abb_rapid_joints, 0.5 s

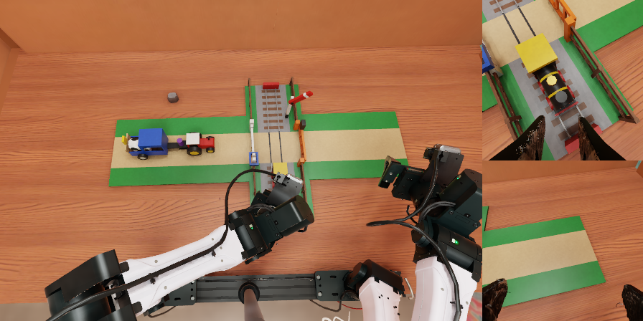R joints -31 45 33 -25 -14 -10, 258 -359 185, 79 -20 -58, -25 -97 0, 96. L joints -66 89 51 -19 -21 -30, 207 -63 96, 54 -32 -78, -50 -87 1, 31. Camera 61 35 795, 34 -1 -94, -3 -100 0
T_ROB_R: MoveAbsJ [-30.5,45.0,33.0,-25.0,-13.8,-10.1], vmax, fine, tool0;
T_ROB_R: g_MoveTo 96.1;
T_ROB_L: MoveAbsJ [-66.1,88.7,50.7,-19.0,-21.1,-29.5], vmax, fine, tool0;
T_ROB_L: g_MoveTo 30.9;

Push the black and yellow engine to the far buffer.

T_ROB_L: MoveAbsJ [-62.7,94.9,51.0,-11.0,-20.8,-27.1], vmax, fine, tool0;
T_ROB_L: g_MoveTo 31.9;
